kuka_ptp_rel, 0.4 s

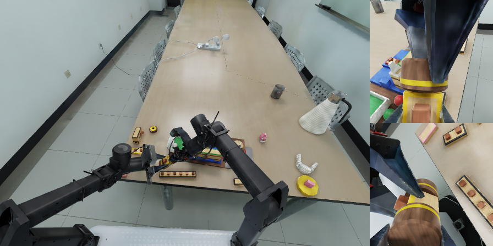R joints 27 98 95 -66 -40 -5, 283 -32 219, -7 70 -71, 62 -52 -58, 44. L joints -31 77 45 13 39 23, 279 11 198, 30 -92 -27, -95 -27 -15, 31. Camera -64 -69 820, 67 0 -74, 2 -100 2

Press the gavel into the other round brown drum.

R: PTP_REL {A1 0.01, A2 0.32, A3 0.36, A4 -0.65, A5 0.02, A6 -0.56}
R: GRIP(0.0)
L: PTP_REL {A1 -0.17, A2 0.03, A3 -0.06, A4 0.07, A5 -0.07, A6 -0.03}
L: GRIP(0.0)
